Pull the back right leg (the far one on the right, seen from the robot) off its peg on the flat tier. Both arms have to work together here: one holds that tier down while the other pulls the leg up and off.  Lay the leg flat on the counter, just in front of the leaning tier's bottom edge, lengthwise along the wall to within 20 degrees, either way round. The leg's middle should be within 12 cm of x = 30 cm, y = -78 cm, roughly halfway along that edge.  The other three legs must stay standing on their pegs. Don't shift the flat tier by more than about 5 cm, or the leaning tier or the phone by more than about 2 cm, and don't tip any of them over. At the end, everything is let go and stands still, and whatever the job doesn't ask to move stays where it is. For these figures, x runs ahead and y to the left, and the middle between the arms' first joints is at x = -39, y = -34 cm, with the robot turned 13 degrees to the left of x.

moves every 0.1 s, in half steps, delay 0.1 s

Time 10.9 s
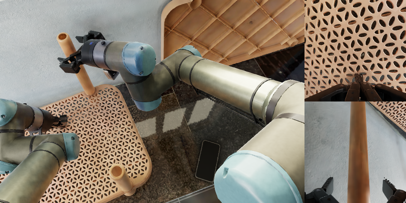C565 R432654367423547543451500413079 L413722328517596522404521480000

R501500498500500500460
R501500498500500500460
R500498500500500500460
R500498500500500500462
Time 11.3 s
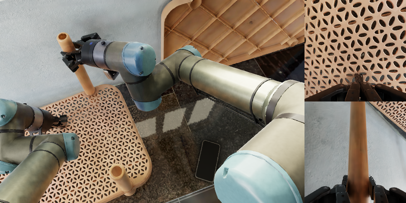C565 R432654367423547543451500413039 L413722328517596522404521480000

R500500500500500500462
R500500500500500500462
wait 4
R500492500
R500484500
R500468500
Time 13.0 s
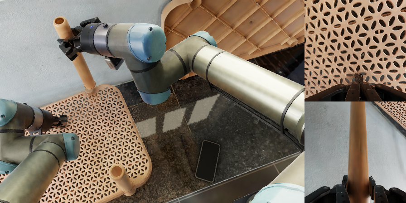C565 R439634362423547543451500413039 L413722328517596522404521480000

R516488490
hold
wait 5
L499482497
L499462497
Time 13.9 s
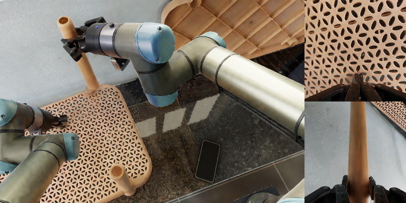C565 R441632361423547543451500413039 L413722328517596522404521480000

L500424500500500500540
L499400504502500501540
L499396504502500501540
L499406504500500500540
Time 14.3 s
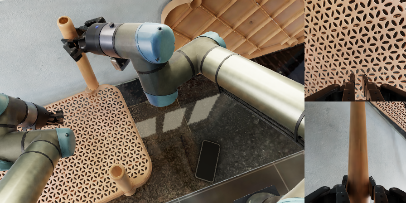C565 R441632361423547543451500413039 L413709327517596522404521480022

L499444502500500500540
L499472502500500500540
L500496500502500501532
L500496500502500501519
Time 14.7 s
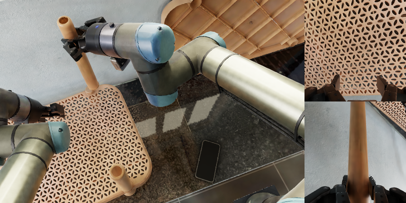C565 R441632361423547543451500413039 L413700328517596521404521480076

L499496502502500501505
hold
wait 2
R511508505501502496490
R544528514507504485490
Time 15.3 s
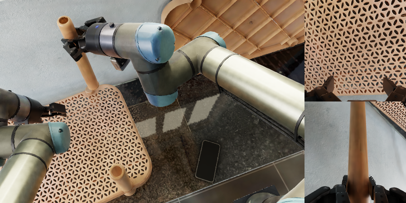C565 R442632361423547543451500413039 L413700328516596522404521480088

R591558524513508471490
R638586528518510455490
R675608523517510445490
R702622510516508436490
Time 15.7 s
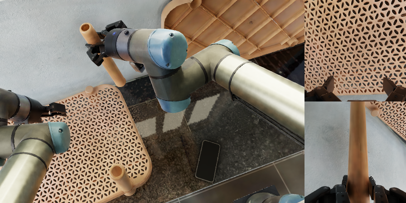C565 R459643365436557551448517416039 L413700328516596522404521480088

R717628494513504431490
R716626477507500429490
R702618462502496432490
R675600454497494441490
